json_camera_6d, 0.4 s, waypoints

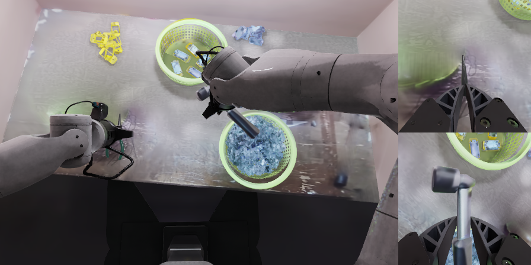R 73 -78 784, 1 8 100, 73 -69 5, 21. L -240 -3 823, 7 -7 100, 100 2 -7, 11. Camera 869, 4 -27 -96
{"right": {"position": [0.073, -0.078, 0.784], "rotation": [-0.688, -0.722, 0.069, 0.725, -0.687, 0.049], "gripper": 0.021}, "left": {"position": [-0.240, -0.003, 0.823], "rotation": [0.017, -0.998, -0.067, 0.998, 0.021, -0.067], "gripper": 0.011}}

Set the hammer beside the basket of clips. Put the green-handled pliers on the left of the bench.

{"right": {"position": [0.048, -0.064, 0.779], "rotation": [-0.623, -0.778, 0.086, 0.782, -0.622, 0.040], "gripper": 0.000}, "left": {"position": [-0.266, -0.003, 0.823], "rotation": [0.016, -0.998, -0.066, 0.998, 0.020, -0.061], "gripper": 0.000}}
